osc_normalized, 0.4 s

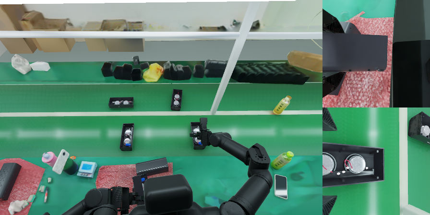R 608 -310 90, 59 -2 -81, -4 -100 0, 108. L 170 118 138, 13 -40 -91, 2 92 -40, 63. Camera -59 16 1244, 63 -4 -77, -7 -100 -1

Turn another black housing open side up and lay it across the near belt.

[0.000, 0.000, 0.000, 0.000, 0.000, 0.000, -0.99, 0.001, -0.002, 0.110, -0.001, -0.004, -0.001, 0.57]
